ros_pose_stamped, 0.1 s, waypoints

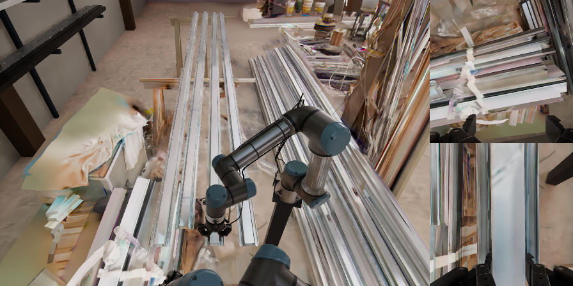R 310 81 917, 1 0 -100, -96 -28 -1, 42. L 369 434 1175, 48 -1 -88, 2 100 -1, 88. Camera 167 571 1920, 21 -72 -67, -96 -29 1
right_pose: {position: {x: 0.3097, y: 0.0806, z: 0.9168}, orientation: {x: -0.800, y: 0.600, z: -0.004, w: 0.006}}
right_gripper: {position: 0.0421}
left_pose: {position: {x: 0.3689, y: 0.4340, z: 1.1754}, orientation: {x: 0.007, y: 0.969, z: -0.006, w: 0.245}}
left_gripper: {position: 0.0876}

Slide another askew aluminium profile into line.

right_pose: {position: {x: 0.3001, y: 0.0796, z: 0.9100}, orientation: {x: -0.798, y: 0.603, z: -0.002, w: 0.001}}
right_gripper: {position: 0.0013}
